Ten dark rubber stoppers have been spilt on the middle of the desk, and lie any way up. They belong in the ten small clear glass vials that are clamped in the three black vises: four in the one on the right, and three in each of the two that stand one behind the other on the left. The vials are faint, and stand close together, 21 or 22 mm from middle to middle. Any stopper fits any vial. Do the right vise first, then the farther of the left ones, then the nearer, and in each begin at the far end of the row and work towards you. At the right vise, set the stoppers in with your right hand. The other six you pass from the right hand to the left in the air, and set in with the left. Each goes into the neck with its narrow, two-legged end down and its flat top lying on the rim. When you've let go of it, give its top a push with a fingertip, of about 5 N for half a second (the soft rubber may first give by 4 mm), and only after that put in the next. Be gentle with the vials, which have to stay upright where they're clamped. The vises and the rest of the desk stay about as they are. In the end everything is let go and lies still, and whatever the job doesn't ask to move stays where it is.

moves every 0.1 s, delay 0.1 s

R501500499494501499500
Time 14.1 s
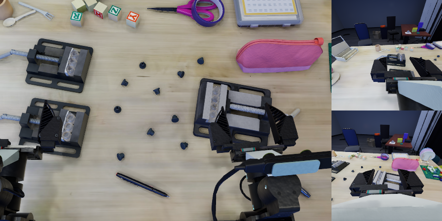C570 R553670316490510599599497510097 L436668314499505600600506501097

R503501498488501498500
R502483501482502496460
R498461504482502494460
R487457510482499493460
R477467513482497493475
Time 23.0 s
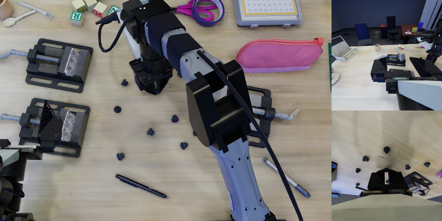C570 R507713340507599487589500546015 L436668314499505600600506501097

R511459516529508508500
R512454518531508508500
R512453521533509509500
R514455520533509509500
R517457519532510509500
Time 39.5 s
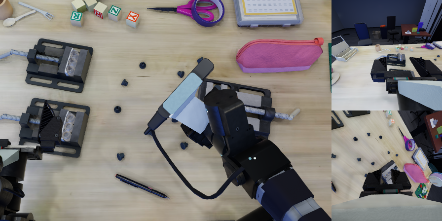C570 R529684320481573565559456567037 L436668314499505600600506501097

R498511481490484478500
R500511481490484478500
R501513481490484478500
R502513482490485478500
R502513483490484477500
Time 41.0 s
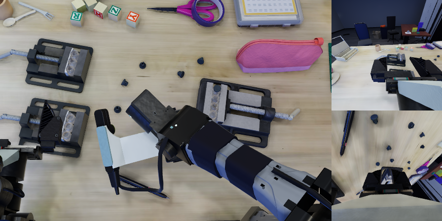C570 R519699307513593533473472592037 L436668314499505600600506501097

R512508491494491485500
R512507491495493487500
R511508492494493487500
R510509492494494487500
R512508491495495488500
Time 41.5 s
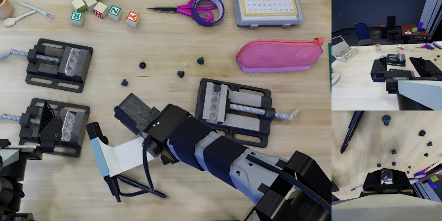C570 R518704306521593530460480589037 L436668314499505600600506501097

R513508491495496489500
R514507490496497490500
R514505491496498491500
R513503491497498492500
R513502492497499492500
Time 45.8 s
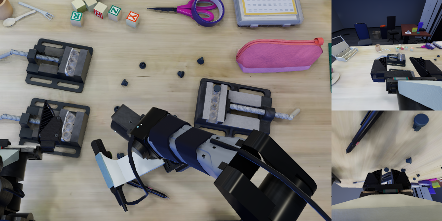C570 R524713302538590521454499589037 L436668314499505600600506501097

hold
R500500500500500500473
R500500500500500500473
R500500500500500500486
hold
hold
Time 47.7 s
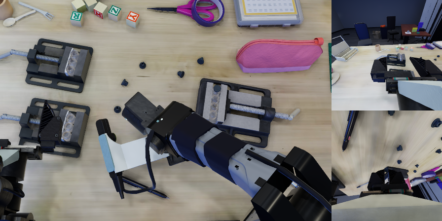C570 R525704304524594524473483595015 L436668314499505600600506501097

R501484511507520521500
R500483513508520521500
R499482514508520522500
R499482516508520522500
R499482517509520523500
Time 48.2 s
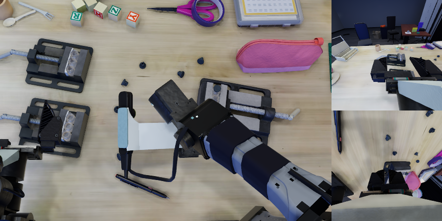C570 R529698307510596527500472596015 L436668314499505600600506501097

R498482518509520523500
R498482519510520523500
R497480521511520523500
R498480522511520524500
R498479523512520524500
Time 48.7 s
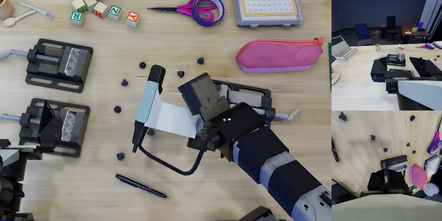C570 R532693311498594534527468591015 L436668314499505600600506501097

R498478525512519524500
R498477526513519524500
R498476528513519524500
R499475529514519525500
R500474530515519525500
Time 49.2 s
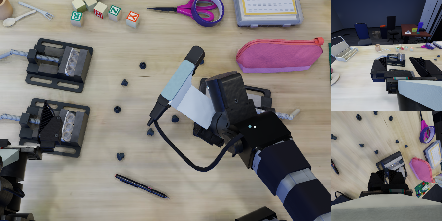C570 R536689317487588545558469576015 L436668314499505600600506501097

R501474531515519525500
R501472532516519524500
R501471534517519524500
R502471534518519524500
R504470536519519524500
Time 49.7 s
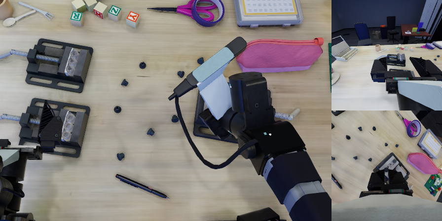C570 R539686323482580557580478556015 L436668314499505600600506501097

R506471536519519524500
R507472537520519524500
R505478532518516521500
R503481527516512517500
R501481523515509514500
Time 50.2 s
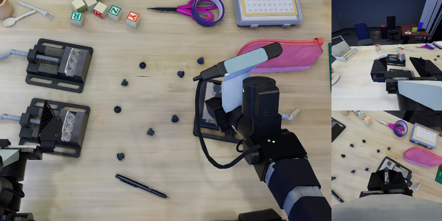C570 R543688328482571568593491534015 L436668314499505600600506501097

R501480522513507511500
R500482519512505509500
R500483517511503507500
R500488514509502506500
R500489513508502506500
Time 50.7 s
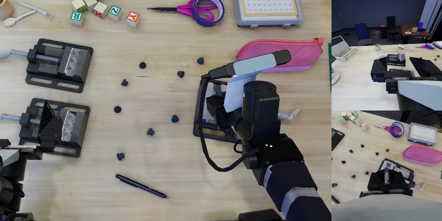C570 R544689330482568571596496529015 L436668314499505600600506501097

R499488514508502506500
R499486514508502505500
R499485514508501504500
R499485514508501504500
R499485514508501504500
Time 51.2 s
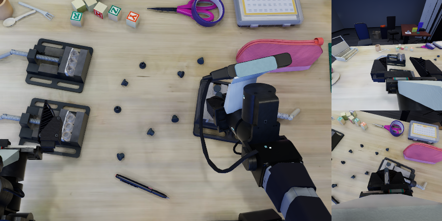C570 R544690330482568571596497528015 L436668314499505600600506501097

R499485514508501504500
R499485514508501504500
R499486513507500503500
R499488510506500503500
R499491507504500502500
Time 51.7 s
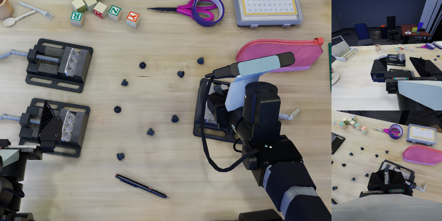C570 R544688332481564574596498527015 L436668314499505600600506501097

R499494504503500501500
R499497502
hold
hold
hold
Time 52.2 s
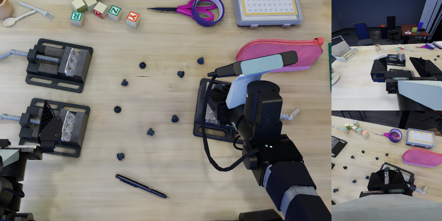C570 R543686333480561576596499527015 L436668314499505600600506501097

hold
R500506498498500499500
R500511498496500499500
R501510498496500499500
R501512497496500499500
R500511497496500499500
R501512497496500499500
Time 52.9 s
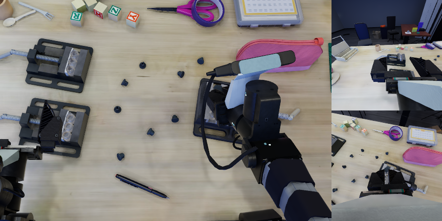C570 R543689333480564574596499527015 L436668314499505600600506501097

R501514497495500499500
R501513497495500499500
R500510497496500499500
R501508498497500499500
R500507498
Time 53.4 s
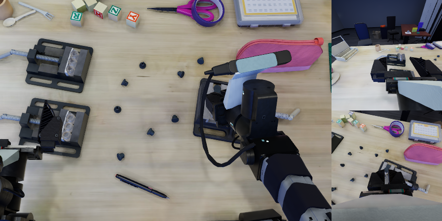C570 R543692333480567572596500527015 L436668314499505600600506501097

R500507498
R501505498
R501504498
R500503499
R500503499
R500503499
R501503499
R501503499
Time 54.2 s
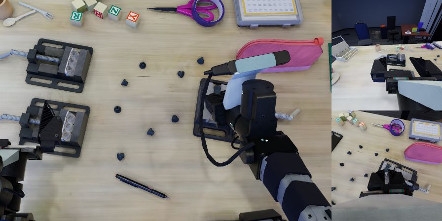C570 R543693332480568571596500527015 L436668314499505600600506501097

R501502499
hold
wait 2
R501502500499500500500
R501504499498500499500
R500506499497500499500
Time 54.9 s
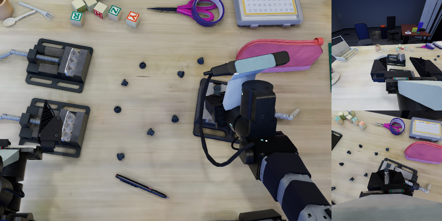C570 R543694332481569570596500527015 L436668314499505600600506501097

R500506499
R501505499497500500500
R501504499
R501503499
hold
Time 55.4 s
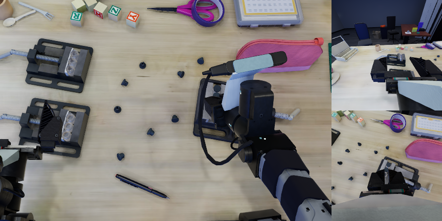C570 R544696332481571568596501527015 L436668314499505600600506501097

hold
hold
R500501500499500500518
R500501500499500500518
R500500500499500500511
hold
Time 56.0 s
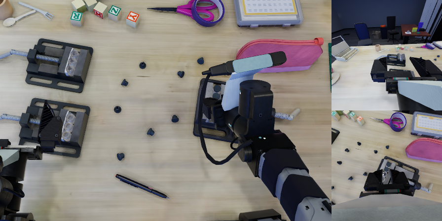C570 R544697332481571568596501527032 L436668314499505600600506501097

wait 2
R500491501503500500500
R500484503505500500500
R500485502505500500500
R500488502504500500500
R500492501
R500494501
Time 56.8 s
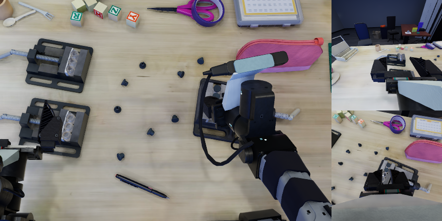C570 R544695332481570569596500527032 L436668314499505600600506501097

R500494501
R500494501
R500494501
R500494501
R500494501
R500495501
R500497500
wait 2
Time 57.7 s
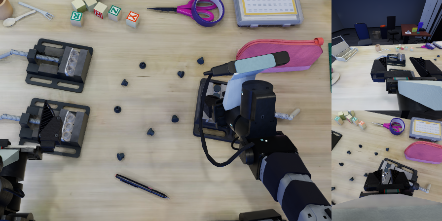C570 R543694332481568570596500527032 L436668314499505600600506501097

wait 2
R494499499500497500500
R487498498500495500500
R483499498500494500500
R480499497500493500500
R487503499499495500500
R494507500497498499500
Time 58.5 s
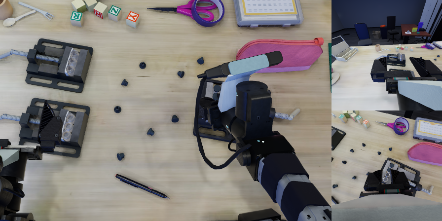C570 R539694331477569569595500531032 L436668314499505600600506501097

R497507501497499499500
R498509501496499499500
R498511500496499499500
R498513498495499499500
R499513496495499499500
